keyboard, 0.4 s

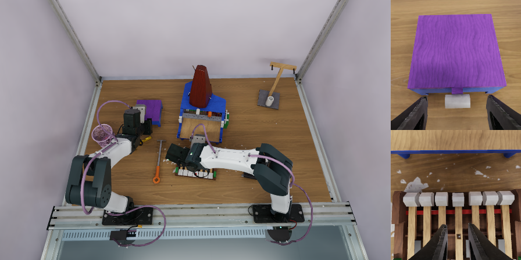R 0 884 376, 6 85 52, 99 1 -13, 18. L -246 868 543, 2 63 77, 100 0 -2, 53. Camera 968, -1 87 50, 100 1 0

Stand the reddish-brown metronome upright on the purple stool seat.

R> x1 L> d61 r57 w15 i1 e4 l1 z36
